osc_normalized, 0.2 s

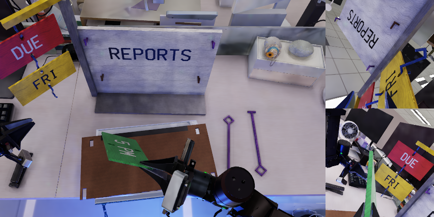R 193 -3 331, 40 91 9, 73 -38 57, 5. L 399 321 182, 59 -80 3, 68 48 -54, 31. Camera 6 -6 899, 49 -7 -87, -10 -99 3

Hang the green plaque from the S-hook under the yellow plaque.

[0.166, -0.083, -0.094, 0.331, 0.569, -0.113, 1.00, -0.224, -0.224, 0.116, -0.186, 0.245, -0.086, 0.33]
